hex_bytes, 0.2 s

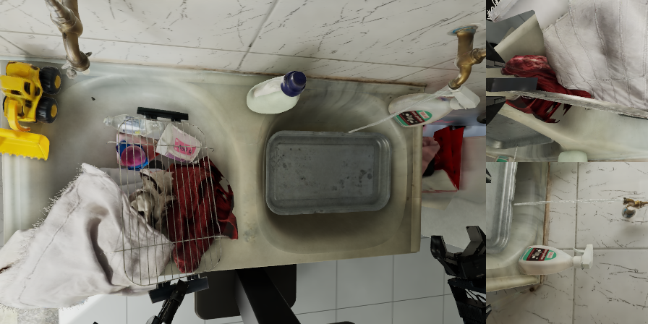R 657 537 -177, -15 25 96, 99 2 15, 107. L -23 641 -323, 45 65 62, 32 -76 56, 31. Camera 717, 21 98 -2, 98 -21 0

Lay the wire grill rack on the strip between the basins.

8008008008008008000007FC80581180D81280DFFF
